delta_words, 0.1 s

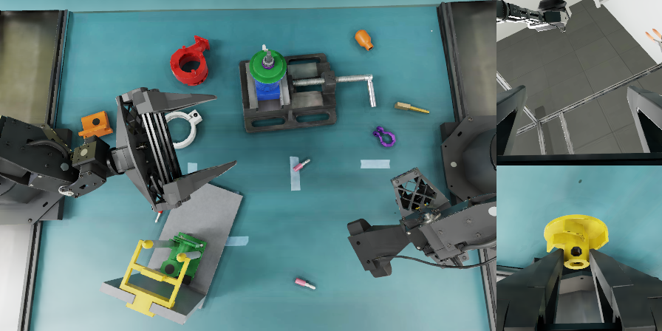R 297 608 59, 33 91 24, -44 -7 89, 19. L -45 386 131, 95 -25 20, -28 -33 90, 77. Camera 673, -2 97 23, 100 2 0

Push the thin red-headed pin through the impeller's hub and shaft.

R left 13 up 9 away 9 tipnear 1 cw 11 tipleft 4 close 13 L right 0 tipaway 0 open 1
